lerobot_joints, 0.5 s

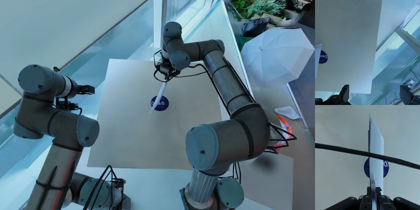R joints 101 -74 81 -97 -90 32, 565 -35 274, 0 0 -100, 36 93 0, 9. L joints 73 -127 112 -102 -82 -16, 367 349 424, 47 1 -89, -2 100 0, 87. Camera -83 45 1087, 50 -2 -86, -1 -100 2
{"right_j1.pos": 101.1, "right_j2.pos": -74.4, "right_j3.pos": 81.1, "right_j4.pos": -96.5, "right_j5.pos": -90.1, "right_j6.pos": 32.5, "right_grip.pos": 11, "left_j1.pos": 73.4, "left_j2.pos": -126.6, "left_j3.pos": 112.1, "left_j4.pos": -101.9, "left_j5.pos": -81.8, "left_j6.pos": -15.9, "left_grip.pos": 100}

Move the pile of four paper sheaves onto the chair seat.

{"right_j1.pos": 79.9, "right_j2.pos": -78.0, "right_j3.pos": 86.3, "right_j4.pos": -98.1, "right_j5.pos": -90.1, "right_j6.pos": 31.2, "right_grip.pos": 0, "left_j1.pos": 73.4, "left_j2.pos": -126.6, "left_j3.pos": 112.1, "left_j4.pos": -101.9, "left_j5.pos": -81.8, "left_j6.pos": -15.9, "left_grip.pos": 100}
